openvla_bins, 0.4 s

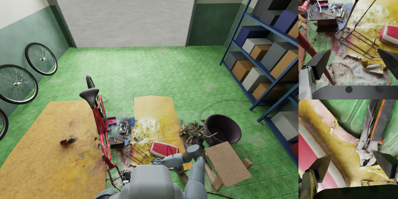R 119 692 1346, 15 48 86, -69 67 -26, 84. L -180 629 1164, -7 -21 97, 100 -8 6, 89. Camera 1548, -1 -67 -74

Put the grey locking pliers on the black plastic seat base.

115 161 115 89 135 180 197 128 128 128 128 128 128 226
